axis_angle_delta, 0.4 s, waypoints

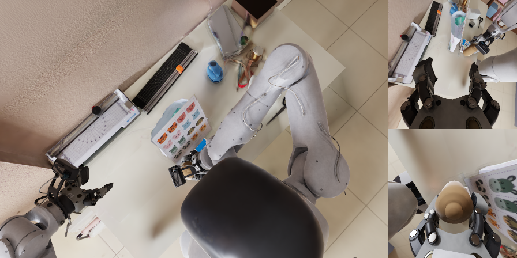R 255 -30 117, 17 40 -90, 92 -39 0, 69. L 409 192 341, 7 -79 -61, -91 -30 29, 79. Camera 187 18 1236, 15 -14 -98, -70 -72 0

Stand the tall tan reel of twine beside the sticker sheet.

right position: 0.9 6.5 -1.0; rotation: 0.26 -0.02 0.96 0.6; gripper: 4.5
left position: 0.0 0.0 0.0; rotation: 0.29 0.04 0.96 0.1; gripper: 8.0
